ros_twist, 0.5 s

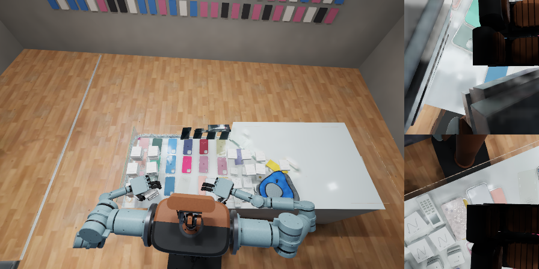R 240 -126 93, -11 -21 -97, -72 -66 22, 143, tips -78 -43 124, -123 -201 95, -100 -216 87, -14 -82 62, 6 -92 53. L 251 332 21, -3 6 -100, 76 -65 -6, 96, tips -75 62 115, -97 171 112, -72 182 109, -12 82 61, 8 92 53. Camera -105 -38 1380, 53 3 -85, 8 -100 1

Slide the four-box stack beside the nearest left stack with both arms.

right_twist: {linear: {x: 0.000, y: 0.000, z: 0.000}, angular: {x: 0.00, y: 0.00, z: 0.00}}
right_gripper: {position: 0.145}
right_thumb: {thumb_x: 0.000, thumb_y: 0.000, thumb_z: 0.000}
right_index: {index_x: 0.000, index_y: 0.000, index_z: 0.000}
right_middle: {middle_x: 0.000, middle_y: 0.000, middle_z: 0.000}
right_ring: {ring_x: 0.000, ring_y: 0.000, ring_z: 0.000}
right_little: {little_x: 0.000, little_y: 0.000, little_z: 0.000}
left_twist: {linear: {x: -0.003, y: 0.000, z: 0.086}, angular: {x: 0.00, y: 0.00, z: 0.00}}
left_gripper: {position: 0.100}
left_thumb: {thumb_x: -0.002, thumb_y: 0.000, thumb_z: 0.001}
left_index: {index_x: 0.000, index_y: 0.000, index_z: 0.000}
left_middle: {middle_x: 0.000, middle_y: 0.000, middle_z: 0.000}
left_ring: {ring_x: 0.000, ring_y: 0.000, ring_z: 0.000}
left_little: {little_x: 0.000, little_y: 0.000, little_z: 0.000}
